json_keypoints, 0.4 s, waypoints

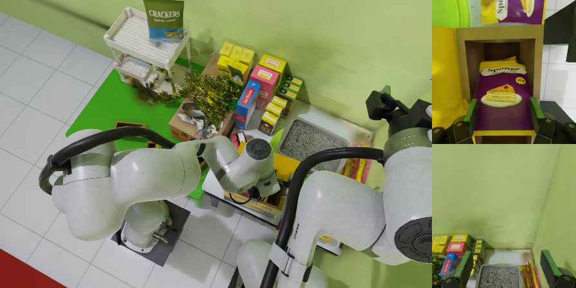R 370 -290 741, 91 0 -42, 0 -100 0, 91. L 250 -108 163, 1 -15 -99, -100 -8 0, 72. Camera -68 -78 1239, 35 17 -92, 43 -90 0
{"right": {"points": [261.0, -289.3, 791.9, 370.1, -234.3, 741.6, 369.6, -345.1, 741.3]}, "left": {"points": [248.6, -89.8, 281.7, 203.8, -111.6, 163.3, 295.4, -104.6, 163.0]}}

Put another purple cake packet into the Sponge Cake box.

{"right": {"points": [261.0, -289.4, 792.0, 370.2, -234.4, 741.7, 369.6, -345.2, 741.3]}, "left": {"points": [250.6, -89.0, 281.8, 206.3, -110.2, 163.1, 297.6, -103.2, 163.1]}}
